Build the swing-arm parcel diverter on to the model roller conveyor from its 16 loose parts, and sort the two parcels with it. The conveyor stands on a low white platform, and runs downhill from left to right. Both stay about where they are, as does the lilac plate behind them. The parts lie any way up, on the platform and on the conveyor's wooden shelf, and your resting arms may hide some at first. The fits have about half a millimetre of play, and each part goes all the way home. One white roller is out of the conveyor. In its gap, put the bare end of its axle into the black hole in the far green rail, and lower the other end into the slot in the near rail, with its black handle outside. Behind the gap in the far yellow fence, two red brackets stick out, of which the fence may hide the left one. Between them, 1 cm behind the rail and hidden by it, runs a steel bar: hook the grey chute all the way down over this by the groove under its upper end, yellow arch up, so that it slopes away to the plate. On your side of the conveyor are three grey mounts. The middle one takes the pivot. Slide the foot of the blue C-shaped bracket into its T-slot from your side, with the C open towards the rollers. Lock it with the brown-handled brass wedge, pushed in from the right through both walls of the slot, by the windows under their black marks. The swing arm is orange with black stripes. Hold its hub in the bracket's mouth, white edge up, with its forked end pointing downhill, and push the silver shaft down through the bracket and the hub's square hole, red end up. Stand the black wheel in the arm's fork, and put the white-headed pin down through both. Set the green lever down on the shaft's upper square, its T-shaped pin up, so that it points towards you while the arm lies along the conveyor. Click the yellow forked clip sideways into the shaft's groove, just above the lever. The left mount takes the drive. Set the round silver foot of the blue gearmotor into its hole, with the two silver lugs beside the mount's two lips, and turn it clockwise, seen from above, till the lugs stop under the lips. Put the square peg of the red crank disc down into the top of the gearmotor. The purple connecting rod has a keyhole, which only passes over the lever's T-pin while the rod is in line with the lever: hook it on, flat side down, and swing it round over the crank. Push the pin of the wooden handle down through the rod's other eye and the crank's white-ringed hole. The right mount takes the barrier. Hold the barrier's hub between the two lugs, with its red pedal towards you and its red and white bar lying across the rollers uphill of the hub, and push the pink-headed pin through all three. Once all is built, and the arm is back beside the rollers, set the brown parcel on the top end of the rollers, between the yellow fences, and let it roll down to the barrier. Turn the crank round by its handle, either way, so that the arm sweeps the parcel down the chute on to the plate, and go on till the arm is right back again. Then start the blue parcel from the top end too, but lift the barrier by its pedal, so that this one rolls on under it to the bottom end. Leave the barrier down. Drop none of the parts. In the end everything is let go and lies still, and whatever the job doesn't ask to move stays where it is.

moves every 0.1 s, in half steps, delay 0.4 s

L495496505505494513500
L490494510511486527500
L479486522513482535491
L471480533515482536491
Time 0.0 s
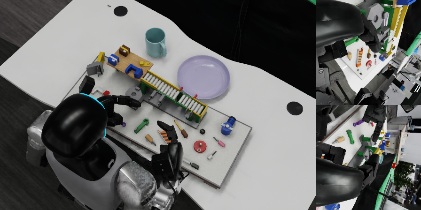C559 R492796396416504554551469581102e486794320 L473801422580474446440472425100e410798387

L458478544515482536483
L450476553515482536486
L444482560513482535481
L442486561511482533486
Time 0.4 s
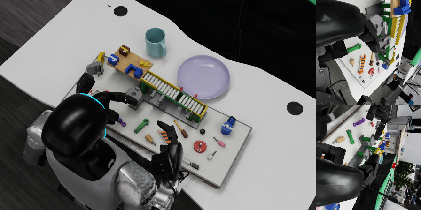C559 R492796396416504554551469581102e486794320 L471800425587490451451468419097e408797388

L453492547507484524491
L453496549508484522486
L447498556509484524488
L449500559509486524492
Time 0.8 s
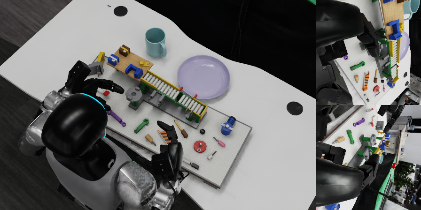C559 R492796396416504554551469581102e486794320 L462797435591517461468467411075e403794395

L446508560511484525486
L443514566511482525488
L443512566513484525492
L444520564511484525486
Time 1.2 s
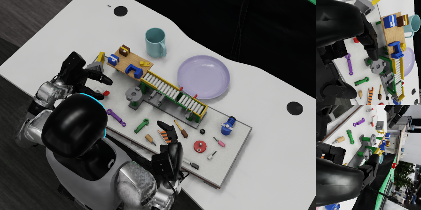C559 R492796396416504554551469581102e486794320 L456796442590529467477467408063e400790399

L443524566513484525488
L446526564513484525492
L448530565515484526486
L448536565515484528488
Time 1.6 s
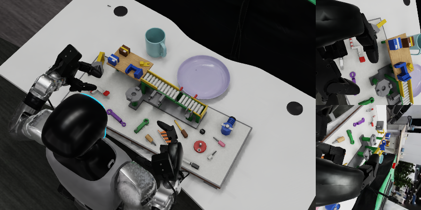C559 R492796396416504554551469581102e486794320 L446800452586546476490469405048e397786403

L448534561515484528492
L449540559516482530488
L451544557516482530490
L458540553515484528493
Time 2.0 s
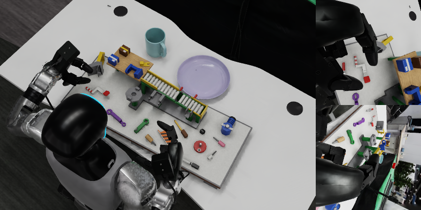C559 R492796396416504554551469581102e486794320 L439807461580558485501474404032e397784406

L466538544513486525500
L471534539513486525500
L475528533512486523500
L477522530510488520500
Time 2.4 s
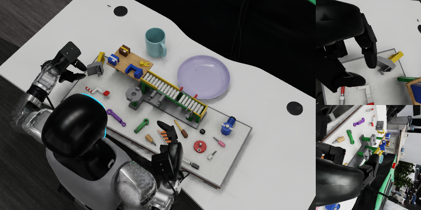C559 R492796396416504554551469581102e486794320 L433816469570571495512481403022e399784409

L481510523509492514500
L486506519509492514500
L490504518509492514500
L492506519509492514500
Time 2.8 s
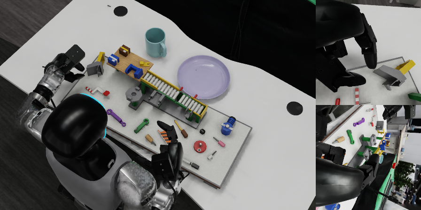C559 R492796396416504554551469581102e486794320 L431823474562579502520487403022e403786410

L490506518509490516500
L490506518509490516500
L492506519509490516500
L490502516508492512500
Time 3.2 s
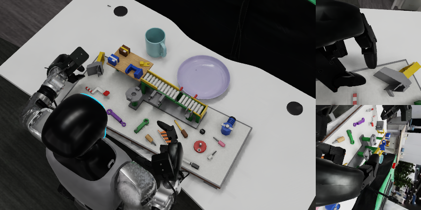C559 R492796396416504554551469581102e486794320 L431825475557582506523491403022e405787411

L489496514505496507500
L487490512505498505500
L490488510505498503500
L489488512505498503500
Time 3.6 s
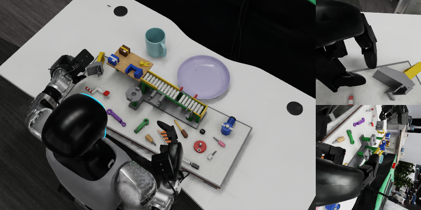C559 R492796396416504554551469581102e486794320 L431828476551586510527496404022e408788412

L489488512505498503500
L492490511
L494492507
L497496504
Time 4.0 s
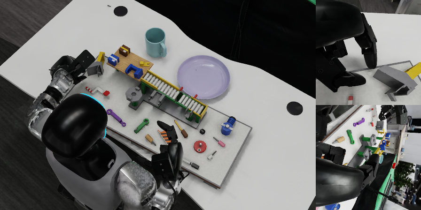C559 R492796396416504554551469581102e486794320 L431829476550586511527496404022e408788412

hold
hold
hold
hold
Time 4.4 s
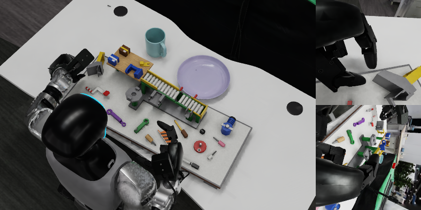C559 R492796396416504554550469581102e486794320 L430828477549587513528498404022e408788412

L511496504
L523492509500502498500
L517498506
L518508500
L520510500496504497500
L518506500
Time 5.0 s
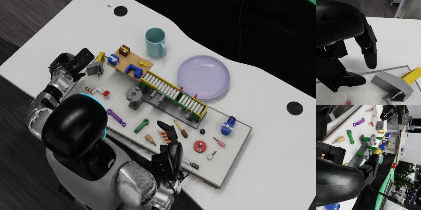C559 R492796396416504554550469581102e486794320 L431826479549586514528500404021e409787413

L515508499498502500495
L516512499498502500495
L515512499
L512512501
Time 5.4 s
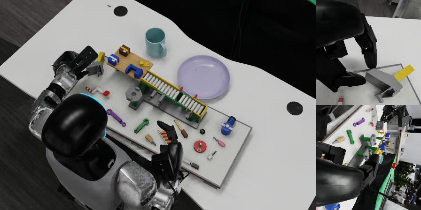C559 R492796396416504554550469581102e486794320 L434826480550586513527499404021e411787414

L515514499
L513512499498502500493
L507512497498502500493
L505508497500502500486
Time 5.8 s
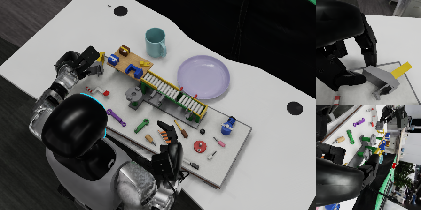C559 R492796396416504554550469581102e486794320 L436827480550586513527499404018e412787415

L507504497500502500489
L507502497
L507504495
L507504495
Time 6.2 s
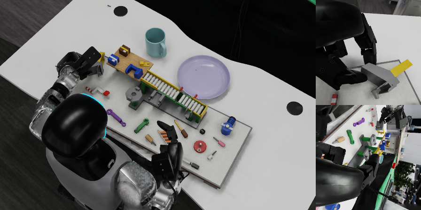C559 R492796396416504554550469581102e486794320 L436829480550586513527498404005e413788415

L505502497
L503502496
L503502496
hold
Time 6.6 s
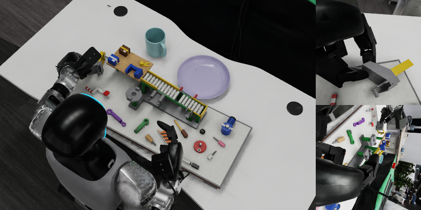C559 R492796396416504554550469581102e486794320 L437829480550586513527499404002e414788415

hold
hold
hold
R506496509488490498492 L498494500
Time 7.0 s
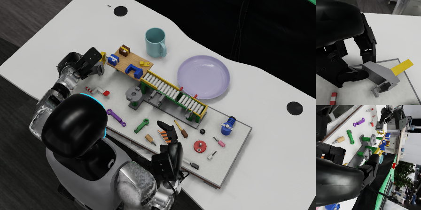C559 R492796396416504554550469581102e487795321 L437829480550586513526499404002e414788415

R514492519477478495492 L498486500
R531480537471472494477 L498466500
R543476550468474495480 L499450504
R531484535478486499487 L501460504
R533486536477488501478 L500458500
R542482546478486499482 L496448497
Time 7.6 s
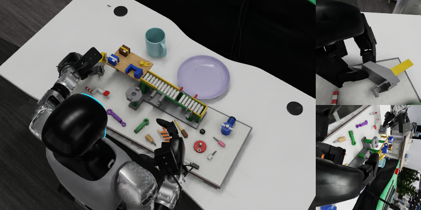C559 R494794399411513543539476589091e494795324 L437827480550586511526498403002e413787415

R547476551478486495488 L495444497
R541480547476486499479 L498436491
R541480549476484499482 L499426487501500496500
R542476554478484499488 L497418483
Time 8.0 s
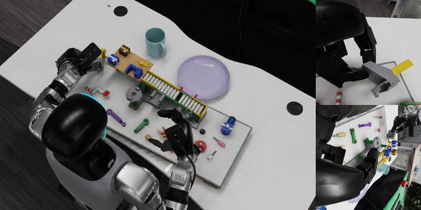C559 R498791406407520531529485595070e506795334 L437821479550586511526498403002e411786416

R536476551476484499483 L500418480504510491500
R531472547476484497485 L501418476507518485500
R526472540478486495490 L503424478510520482500
R511474533477486495500 L511422476513522478500
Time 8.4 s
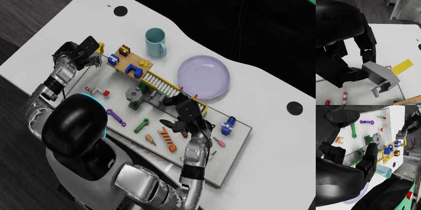C559 R505786416405526514515499599046e519788350 L437808477550586511525498403002e406783416

R496470528477484495500 L514418472513524476500
R492472521482488496500 L511428478514520481500
R498480512490496498500 L516430473515522479500
R505486507 L521428468515526477500
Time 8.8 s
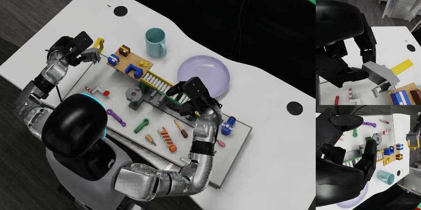C559 R507782424404529498502513599032e524779362 L437797472558581507513499401002e400779415

R507482508 L516440475512522482500
R507480508506502499500 L521442470514522481500
R507480508506502499500 L529446461513526478500
R506478509506502499500 L523458470512520482500
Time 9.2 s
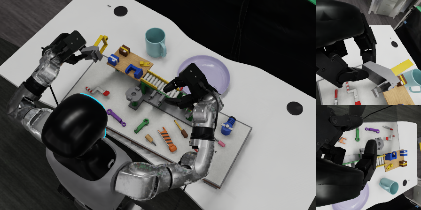C559 R505781425405530489496523597032e525774367 L441786466569573502498504400002e397778412

R507482508506502499500 L529466467512522480500
R505490505 L537470459513524476500
R502496500 L529476467510520482500
R502496500 L534482466512520482500
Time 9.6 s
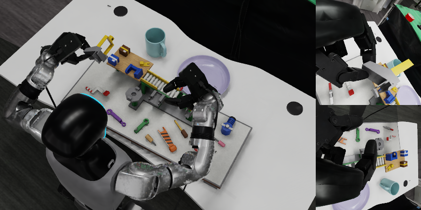C559 R506780426405530489496523597032e525774367 L445778460576565495484512402002e396779410

L544490458510524480500
L536494465510520484500
L540500465510522484500
L547508461510524482500
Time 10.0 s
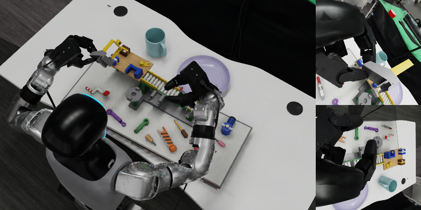C559 R506778426405530490497521598032e525773368 L451775454581557489474519405002e397782408

L542508466510520484500
L544514466512520484500
L551520464512524480500
L545522469510522484500
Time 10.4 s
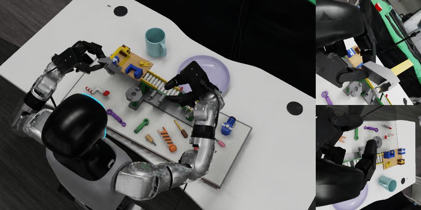C559 R506778426405530490497521598032e525773368 L460775446585547478462527412002e399787405

L545526469512522482500
L552532466512524480500
L543526470510522484500
L538526473510522484500
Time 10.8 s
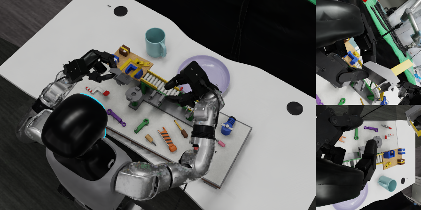C559 R506778426405530490497521598032e525773368 L467777440586541470455536418002e403791402

L536524475510522484500
L536524477508522483500
L524516483504516489500
L519512486502508492500
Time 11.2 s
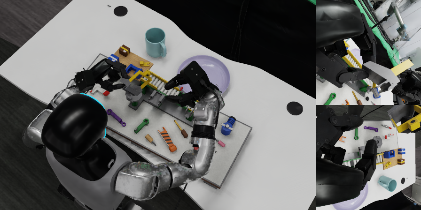C559 R506778426405530490497521598032e525773368 L476783434585534460448546428002e408795400

L519510488501504494500
L519510490
L516508491
L514506491
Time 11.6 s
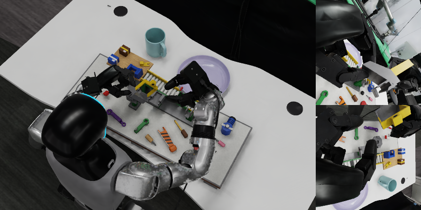C559 R506778426405530490497521598032e525773368 L481787431583530453444552435002e412796399

L514504491
L514504493
L512502492
L507498495
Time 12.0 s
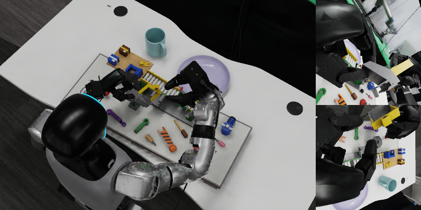C559 R506778426405530490497521598032e525773368 L483790429583530452444553436002e414797399

L505494497
L504494499
L502494498
L502494498
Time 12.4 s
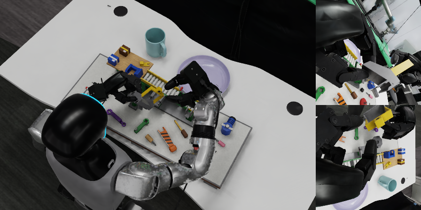C559 R506778426405530490497521598032e525773368 L485791428583530452444553436002e415798398

L502496498
hold
hold
hold
hold
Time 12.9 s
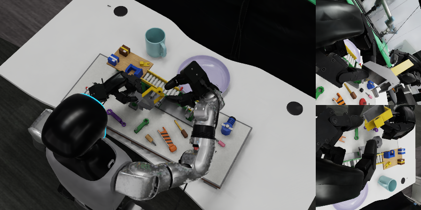C559 R506778426405530490497521598032e525773368 L485791428583529452444553436002e415798398

R494490501
R488480499
R482476498
R478478497502500500500
R478486497502500502495
R480492498502500502495
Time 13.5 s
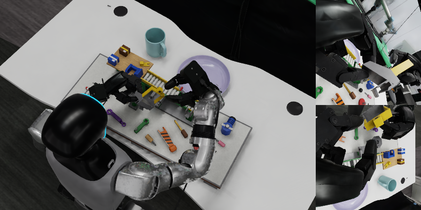C559 R506777426405531490497521598032e525773368 L485790428583529452445554436002e415798398

R484496499
R484500499
R484504499
R486504499500500502492
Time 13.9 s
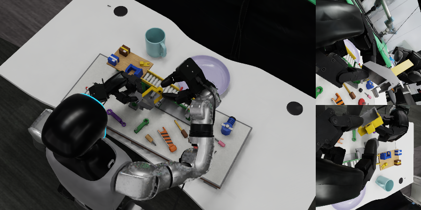C559 R503774426406531491497520598029e525772369 L485790428583529452445554436002e415798398

R492504498500500502492
R496502499500500502494
R496502499
hold
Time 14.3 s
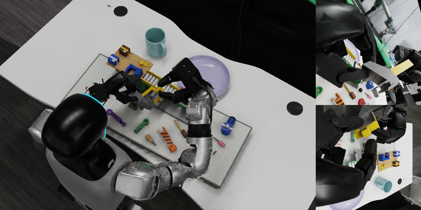C559 R501774426405531491497520598026e525773369 L485790428583529452445554436002e415798398

hold
hold
R500502500500500502481
R500502500500500500481
